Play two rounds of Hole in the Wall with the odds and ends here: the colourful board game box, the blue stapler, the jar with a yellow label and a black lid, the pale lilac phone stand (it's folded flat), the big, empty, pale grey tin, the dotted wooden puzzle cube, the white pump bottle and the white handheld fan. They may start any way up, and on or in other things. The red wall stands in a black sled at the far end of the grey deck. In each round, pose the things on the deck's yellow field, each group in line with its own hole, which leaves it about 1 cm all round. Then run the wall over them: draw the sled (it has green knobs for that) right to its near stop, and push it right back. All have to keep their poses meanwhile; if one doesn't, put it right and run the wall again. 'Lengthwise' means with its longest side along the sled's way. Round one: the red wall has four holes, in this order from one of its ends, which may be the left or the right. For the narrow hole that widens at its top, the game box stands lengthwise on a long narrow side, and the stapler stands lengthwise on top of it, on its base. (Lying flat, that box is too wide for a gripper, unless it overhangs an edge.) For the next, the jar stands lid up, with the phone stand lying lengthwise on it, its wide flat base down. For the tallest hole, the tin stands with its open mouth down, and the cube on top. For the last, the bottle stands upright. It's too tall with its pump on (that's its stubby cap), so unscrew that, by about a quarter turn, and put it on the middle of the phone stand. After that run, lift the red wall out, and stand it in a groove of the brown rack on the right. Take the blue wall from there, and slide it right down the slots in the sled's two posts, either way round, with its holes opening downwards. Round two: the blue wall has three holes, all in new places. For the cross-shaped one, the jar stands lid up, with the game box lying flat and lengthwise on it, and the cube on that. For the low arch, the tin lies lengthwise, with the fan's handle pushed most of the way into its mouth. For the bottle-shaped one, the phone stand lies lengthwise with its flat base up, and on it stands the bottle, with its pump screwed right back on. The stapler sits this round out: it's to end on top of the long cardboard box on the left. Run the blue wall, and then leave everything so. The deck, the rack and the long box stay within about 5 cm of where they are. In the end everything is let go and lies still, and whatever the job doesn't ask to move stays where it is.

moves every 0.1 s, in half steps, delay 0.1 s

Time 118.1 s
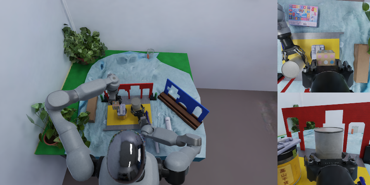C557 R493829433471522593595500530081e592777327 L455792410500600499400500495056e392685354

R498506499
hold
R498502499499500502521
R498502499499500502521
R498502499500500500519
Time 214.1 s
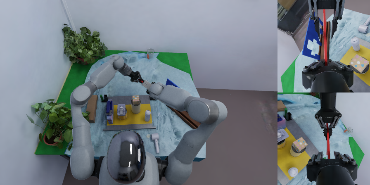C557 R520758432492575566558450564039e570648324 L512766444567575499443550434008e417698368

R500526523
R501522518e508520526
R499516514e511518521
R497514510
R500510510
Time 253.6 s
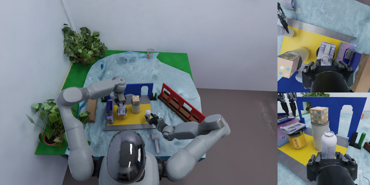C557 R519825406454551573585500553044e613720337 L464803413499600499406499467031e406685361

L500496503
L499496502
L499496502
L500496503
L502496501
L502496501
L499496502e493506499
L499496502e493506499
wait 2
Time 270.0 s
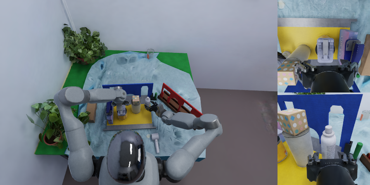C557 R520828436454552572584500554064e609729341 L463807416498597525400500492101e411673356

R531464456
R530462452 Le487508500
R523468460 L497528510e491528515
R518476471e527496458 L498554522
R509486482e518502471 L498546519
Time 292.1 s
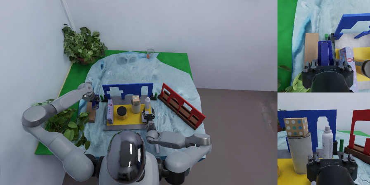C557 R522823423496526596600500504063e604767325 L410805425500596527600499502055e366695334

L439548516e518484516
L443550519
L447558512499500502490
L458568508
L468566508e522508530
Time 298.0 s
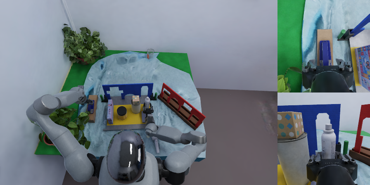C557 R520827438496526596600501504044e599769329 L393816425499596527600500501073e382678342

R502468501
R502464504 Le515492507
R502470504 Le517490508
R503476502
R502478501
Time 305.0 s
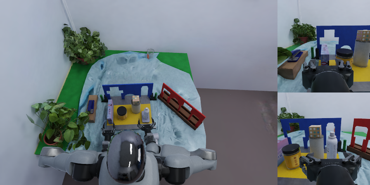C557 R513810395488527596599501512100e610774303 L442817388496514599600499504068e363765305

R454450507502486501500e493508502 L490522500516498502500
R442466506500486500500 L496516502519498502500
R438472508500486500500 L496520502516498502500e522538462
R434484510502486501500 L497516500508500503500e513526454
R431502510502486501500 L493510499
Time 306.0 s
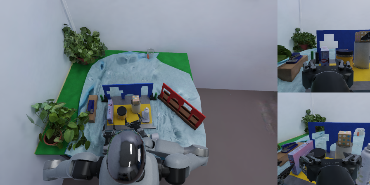C557 R483806397464527589593501538101e600781310 L441821388496499600600500504068e368775288

R465560506501486498500
R475562509500488497500 Le509510466
R485538506500492500500 Le511512460
R494532505500494500500e495508491 L497502498
R493534502500494500500e496510489
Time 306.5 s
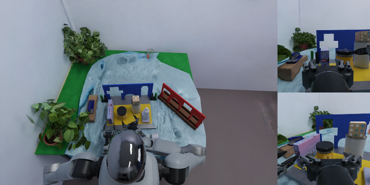C557 R476818398455526585588501547101e598782312 L441821388496499600600500504068e369777283

R498536503500496500500
R498528503501496498500 Le508508476
R496524502 Le510508470
R496518502500496500500
R497514500
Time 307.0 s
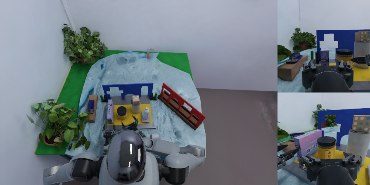C557 R474825398450526583586501551101e597784311 L441821388496499600600500504068e370778279

R502514501
R500514503500498500500
R499514502 Le508506481
R500512503500498500500 Le510506477
R499506502
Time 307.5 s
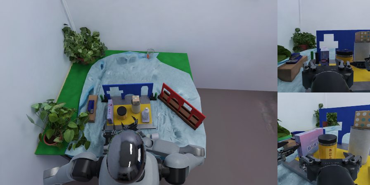C557 R473828398449526582585501553101e596784311 L441821388496499600600500504068e370778278

hold
hold
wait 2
R488506521 L498500526
R475512542 L496500550
R466514557 L494494564
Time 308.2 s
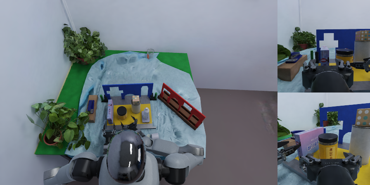C557 R471829400448526581584501554101e594785313 L441821390496500600600500504068e371779277

R467516563 L495496559
R469518560 L496498548
R472518556e454520517 L496498538e511510506
R479514544e461516511 L498500519e507508498
R484512533 L495500506
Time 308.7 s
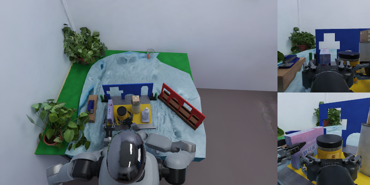C557 R463833414448526581584501554101e584788319 L441820402496499600600500504068e373781282

R492510517500500497460 L496504499500500500460
R498502509500500497460 L498502499500500500460
R502498504500500500460 L498502499500500500460
R502500501500500500460 L498502499500500500461
R502500501500500500460 L497502500500500500468
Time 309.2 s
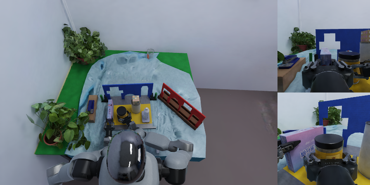C557 R461834417448526581584500554084e581789321 L440820403496499600600500504033e373781282

R502500501500500500460 L497502500500500500468
L498502499500500500468
R502484501 L498490499
R502470501 L497478500
R502472501 L499470502
R500480503 L500466503
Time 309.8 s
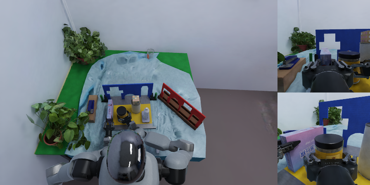C557 R461832416448527581584500554084e581789321 L440819402496500600600500504032e372781281

R503492502 L499472502
R502492504 L499476502
R500494503 L499482502
R500494503 L499482502
R500494503 L497482500
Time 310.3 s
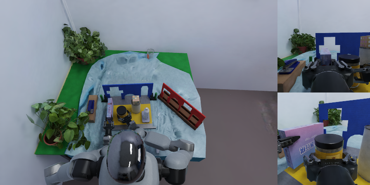C557 R461831417448527581584500554084e582789321 L441814402496499600600500504032e371779282

R500494503 L497482500
R500494503 L499484502
L499490502
L499494502
L497496500
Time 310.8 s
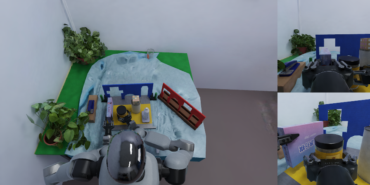C557 R461831417448527581584500554084e582788321 L441811402496499600600500504032e370778282

L497496500
L499496502
L499496502
L499496502
L499496502
L499496502
L499496502
L499496502
L499496502
L499496502
L499470502
L499444502
L502424501
L504422498
L506420499
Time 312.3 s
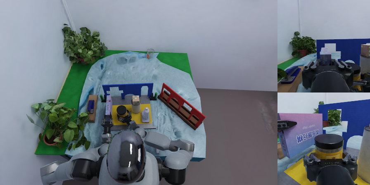C557 R461831417448527581584500554084e582788321 L440801402495499600600500505032e367774282

L506450499
L504450501501500493490e495494494
L500442500500500487490e493490492
L503434500503502487490
L504454498502502478490
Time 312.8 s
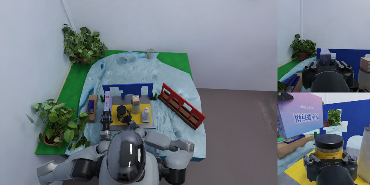C557 R461831417448527581584500554084e582788321 L440786403495499600600494505033e364771283

L504472498502500468490
R488478503 L504474498501500463490
R475454506 L504478498501500463490
R447454512 L503476500501500466490
R426472514 L501482498502500468490
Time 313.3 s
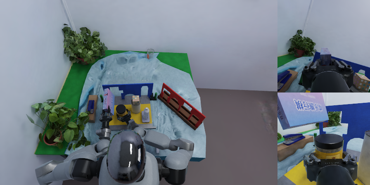C557 R460828418449528581585500553084e581788322 L440778403495499600595469504033e363770282

R439494511e444520510 L501484498501500476490
R458528508e451522498 L504488498501500476490e510512480
R469560507 L506484499502502471490e515516474
R476564502 L503488500501500476490
R487544497 L500498500502500474490
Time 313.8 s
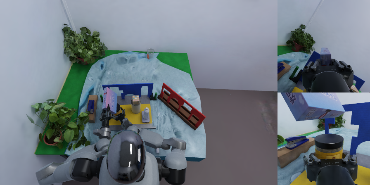C557 R447829421448526582584500554084e569792325 L440774403495499600583445504032e366773278

R494528498 L503510500501500466490
R495520496 L502522501500500464490e534532453
R494510495 L502524501501500463490e544538440
R494502495500500500519 L496530499501498463490
R494502495500500500519 L496528499500498464490
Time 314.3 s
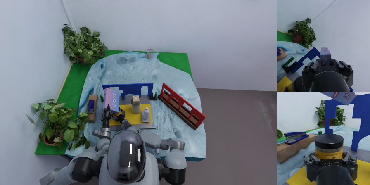C557 R447834421449526582585500553084e567793324 L441776403495499600562421502033e372778270

R494504495500500500517 L498528499500500464490e542526452
R496506495498498499506 L500526500503500464490e556534437
R496508495 L496530499501498463490
R498508496 L496530499501498463490
R500510497 L498516499500500480490e552522452
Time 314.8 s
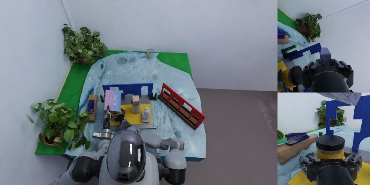C557 R446833421448526582584500554101e566793324 L440782403494500600532405501033e381784260

R501510496 L498516499501500483490e567526443
R501510496 L496518499501498476490
R501510496e503494510 L498520499500498477490
R501510496e501494511 L501512498499500489490e555514462
R500508497 L501510498501500488490e568516454
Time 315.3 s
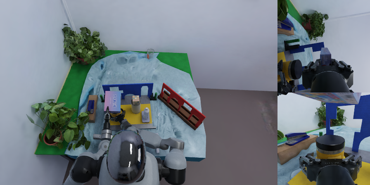C557 R446833421448526581584501554101e566793325 L440785403494500600515401501033e391788252

R501510496 L496514499501498483490
R501510496 L498518499500500480490
R501510496 L501516498499500482490e540506478
R501510496 L501512498500500490490e532504482
R501510496 L500506497
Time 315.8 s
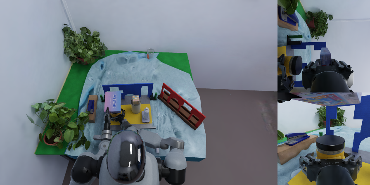C557 R446833421448526581584500554101e567792326 L440788403494500600501400500033e403790245

R501508498
R503506500
hold
hold
hold
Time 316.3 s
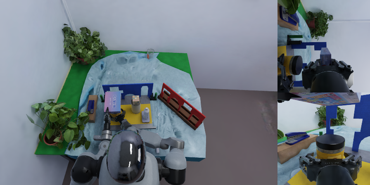C557 R446834421448526581584500554101e567792326 L440788403493500600500400500033e404790244

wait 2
R506498489
R510494480
R523488460
R531480443
R523486457
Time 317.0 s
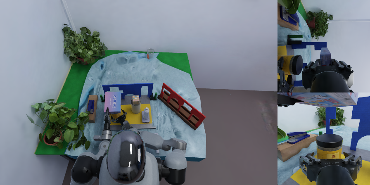C557 R450833416448527581584500554101e571792323 L440789403494500600500400500033e404790244

R521484456
R529478449
R526486454e533502465
R521472466499490502489e542490475
R526458472496482505489
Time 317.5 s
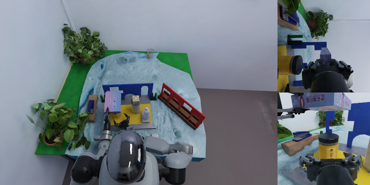C557 R456830405447527580583500555100e582790317 L440789403494500600500400500033e404790244

R536438490496474505492
R530426500496466505500
R535418507499464504500 L499524502
R538422504499466502500 L499548502503500500490
R526448502500478500500 L499548502
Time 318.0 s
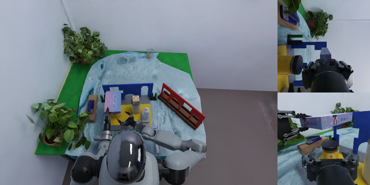C557 R462817401428528563567506574091e598779318 L440789403494499600499400499033e405790244

R524448501500482500500e530468498 L499556502
R524446488497476500500e532464494 L502562501501500498490
R534438499500476500500 L500572503501498498490
R532436507501478498500 L500560503
R530432513501478498500 L500546503
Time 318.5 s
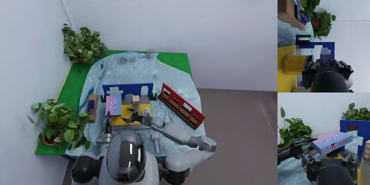C557 R470803399415530543547509588091e608766319 L440805403493497600499400497033e408792244

R534426521503476500500 L500540503e489504514
R524454518503486500500 L500524503e482502517
R529468535504490498500e500488513 L500514503
R532470537502482497500e493486525 L502510501
R543456561505480496500 L500514503
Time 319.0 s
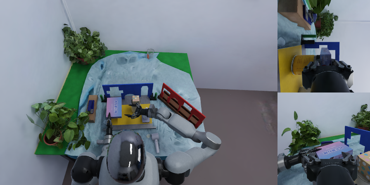C557 R476792400409531529533508594091e612759322 L440812403493498600498400497033e408793246

R548472562505482494500 L500510503
R551490565503484492500
R554498564503484490500 Le487498507
R536498545502490494500 Le487498507
R538498542503490492500e480492530 L502500501500502500523
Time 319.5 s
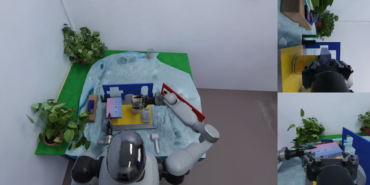C557 R488787413407536513516505599091e608753332 L440814403493497600498400497033e407793247

R546506538503482490500 L500500500500500500523
R554496554506484489500 L500500500500500500520
R539496545503492492500 L499502502500500500507
R530510530502494491500
R527518518502492491500
